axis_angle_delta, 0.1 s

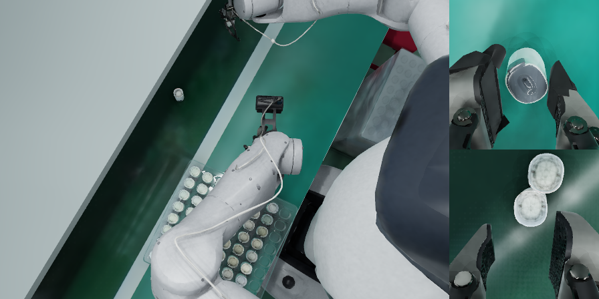R 527 -416 75, 40 -23 -89, -65 -76 -9, 39. L 250 -142 60, 11 -36 -93, -90 -43 7, 27. Camera 266 103 1011, 9 -16 -98, -88 -48 0

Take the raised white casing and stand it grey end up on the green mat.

right position: 0.8 -0.8 -0.8; rotation: -0.93 0.23 -0.27 6.3; gripper: 3.9
left position: 0.0 -0.2 -1.0; rotation: 0.59 -0.55 -0.59 5.0; gripper: 0.0
